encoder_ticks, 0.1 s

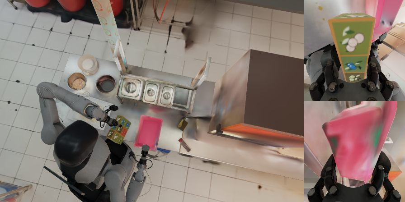R joints -151 -54 104 -121 -149 38 -10, 259 -292 93, 94 35 2, -2 0 100, 89. L joints 149 49 -161 -131 -108 39 6, 267 -26 207, 6 -56 -83, 18 -81 56, 63. Camera 269 -334 1607, 21 13 -97, 54 -84 0
329,1438,3236,674,355,2475,1933,89,3740,2605,217,559,819,2496,2116,63

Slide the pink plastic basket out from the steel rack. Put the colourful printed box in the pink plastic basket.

344,1417,3196,750,337,2532,1913,48,3757,2753,194,604,705,2406,2316,23
